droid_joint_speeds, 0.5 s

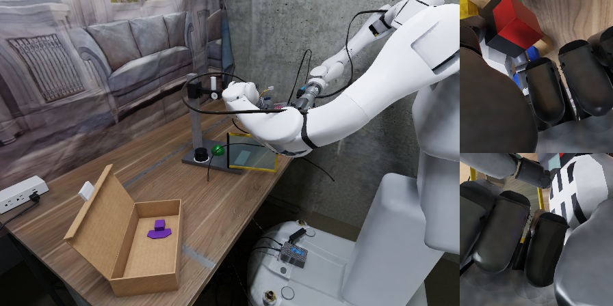R joints 60 -81 -160 -126 -120 -9 -26, 385 -102 126, 78 35 -51, 38 -92 -6, 69, tips -52 -122 237, -52 -209 237, -13 -141 136, 7 -140 130, 21 -146 122. L joints 16 25 48 -83 32 -49 -42, 418 -81 111, -14 -4 -99, 40 -92 -2, 27, tips -59 152 218, -60 189 219, -25 149 130, -6 151 126, 10 156 118. Camera 98 807 546, 44 -74 -51, -86 -51 0

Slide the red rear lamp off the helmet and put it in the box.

[0.01, -0.01, 0.00, 0.00, 0.00, 0.00, 0.00, 0.34, 0.000, 0.000, 0.000, 0.000, 0.000, 0.000, 0.000, 0.000, 0.000, 0.000, 0.000, 0.000, 0.000, 0.000, 0.000, -0.04, 0.02, -0.03, -0.10, -0.13, 0.07, -0.12, 0.78, 0.000, 0.000, 0.000, 0.000, 0.000, 0.000, 0.000, 0.000, 0.000, 0.000, 0.000, 0.000, 0.000, 0.000, 0.000]
